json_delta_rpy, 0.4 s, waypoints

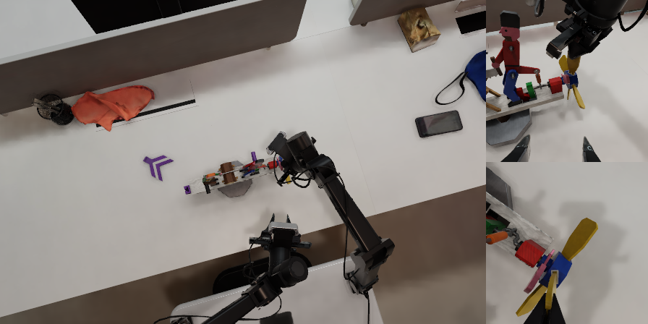R 435 -160 173, 30 18 -94, 59 -81 3, 3. L 266 -83 232, 85 -30 -44, -34 -94 0, 38. Camera 277 27 1353, 16 -4 -99, -26 -97 0

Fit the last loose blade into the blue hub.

{"right": {"position": {"x": 0.6, "y": 0.6, "z": -5.7}, "rotation": {"roll": 0.0, "pitch": 0.4, "yaw": -0.5}, "grip": 0.00}, "left": {"position": {"x": -0.2, "y": 0.0, "z": 0.0}, "rotation": {"roll": 0.0, "pitch": 0.0, "yaw": 0.1}, "grip": 0.45}}
